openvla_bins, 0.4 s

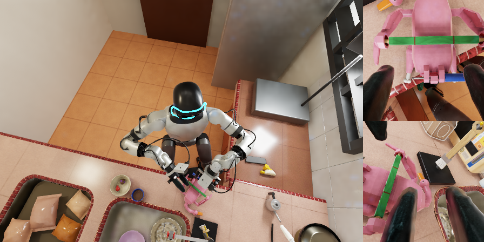R 16 311 847, 62 78 1, -49 40 -77, 26. L 109 305 887, -30 72 62, -77 -57 29, 71. Camera 1127, 0 -43 -90

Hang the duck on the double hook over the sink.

128 128 128 130 128 128 93 130 129 127 127 128 126 255
